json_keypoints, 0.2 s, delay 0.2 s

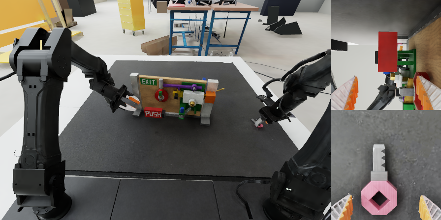R 346 -424 24, 25 8 -97, 35 -94 1, 55. L 375 139 91, -16 -87 -47, 99 -17 -1, 46. Camera -123 -2 487, 76 2 -65, 2 -100 0
{"right": {"points": [316.4, -434.4, 139.9, 332.8, -389.2, 23.8, 359.1, -459.3, 24.4]}, "left": {"points": [393.3, 243.1, 147.4, 407.1, 133.0, 91.1, 342.1, 144.4, 91.7]}}

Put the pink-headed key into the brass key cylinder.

{"right": {"points": [314.8, -428.4, 129.3, 331.9, -382.8, 13.5, 357.9, -452.5, 13.9]}, "left": {"points": [393.4, 243.1, 147.5, 407.5, 132.9, 91.1, 342.1, 144.3, 91.6]}}
